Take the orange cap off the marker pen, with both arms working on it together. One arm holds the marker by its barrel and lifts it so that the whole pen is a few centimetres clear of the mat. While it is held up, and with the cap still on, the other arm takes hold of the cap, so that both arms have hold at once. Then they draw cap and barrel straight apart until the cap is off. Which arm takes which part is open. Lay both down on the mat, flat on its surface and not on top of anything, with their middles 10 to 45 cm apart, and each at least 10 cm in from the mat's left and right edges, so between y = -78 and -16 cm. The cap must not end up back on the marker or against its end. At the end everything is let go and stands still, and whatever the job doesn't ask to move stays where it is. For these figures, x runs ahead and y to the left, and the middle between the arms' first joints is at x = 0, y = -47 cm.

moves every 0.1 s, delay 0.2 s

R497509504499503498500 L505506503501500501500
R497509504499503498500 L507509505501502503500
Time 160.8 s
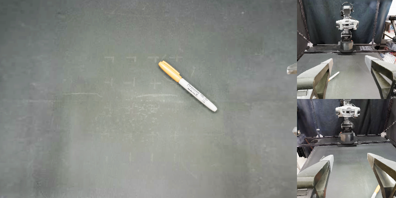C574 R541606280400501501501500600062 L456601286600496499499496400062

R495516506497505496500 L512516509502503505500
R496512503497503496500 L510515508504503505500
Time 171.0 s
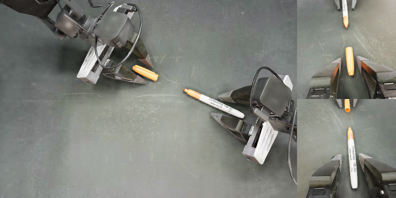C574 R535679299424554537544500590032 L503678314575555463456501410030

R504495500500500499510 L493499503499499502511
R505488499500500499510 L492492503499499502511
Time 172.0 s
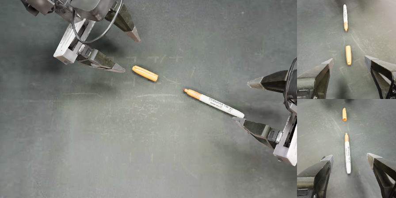C574 R543663296426555538544498590061 L495663319574557464457499410060

R498497499 L498494501
R497498499 L499494500
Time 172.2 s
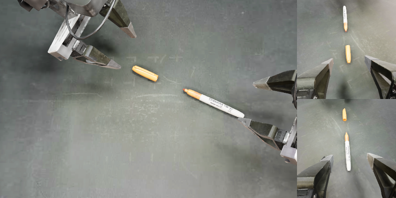C574 R544661295426555537545500589061 L494662319574558464457499410060

R497498499 L499494500
R497498499 L499494500
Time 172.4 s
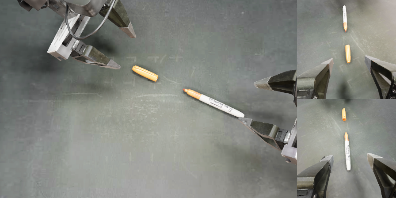C574 R544661295426556537545500589061 L494662319573558464456499410060

R498498499 L499496500
R498498499 L499498501
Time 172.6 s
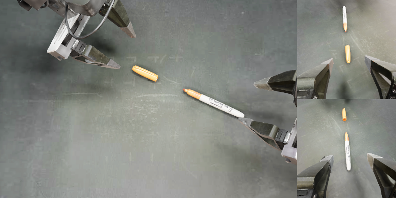C574 R544661295426556537545500589061 L494661319574557464456500410060

R498498499
R498498499
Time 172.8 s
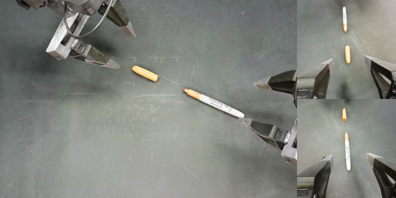C574 R544661295426556537544500590061 L494660319574557464457500410060

R498498500
R498498500
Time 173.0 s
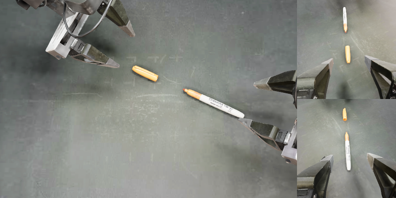C574 R544661295425555537544499590061 L494660319574557464457500410060

R498499500
R498499500
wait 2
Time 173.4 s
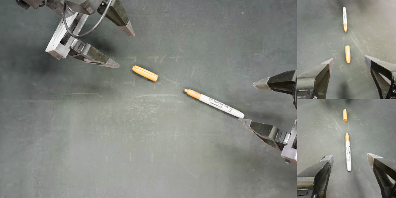C574 R544660295425555537544499590061 L494660319574557464457500410060

hold
hold
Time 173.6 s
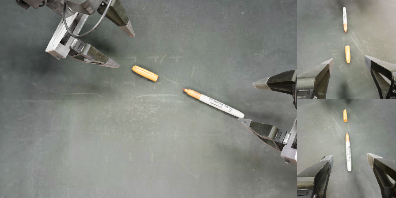C574 R544660295425555537544499590061 L494660319574557464457500410060

hold
hold
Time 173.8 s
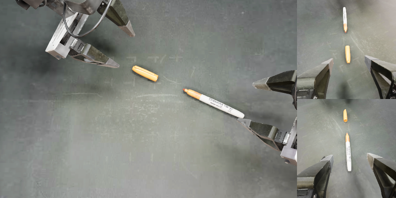C574 R544660295425555537544499590061 L494660319574557464457500410060

hold
hold
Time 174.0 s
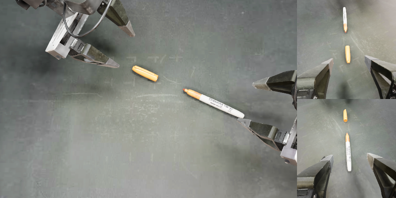C574 R544660295425555537544499590061 L494660319574557464457500410060

hold
hold
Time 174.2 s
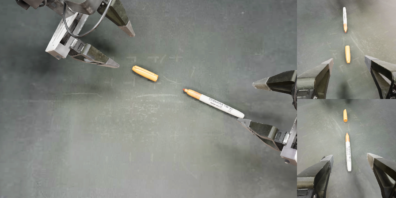C574 R544660295425555537544499590061 L494660319574557464457500410060

hold
hold
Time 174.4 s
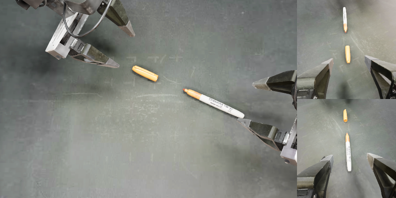C574 R544660295425555537544499590061 L494660319574557464457500410060

hold
hold
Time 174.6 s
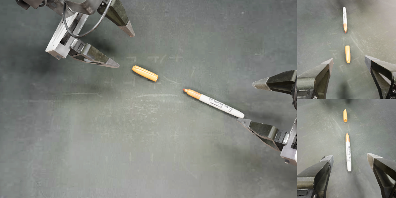C574 R544660295425555537544499590061 L494660319574557464457500410060

done
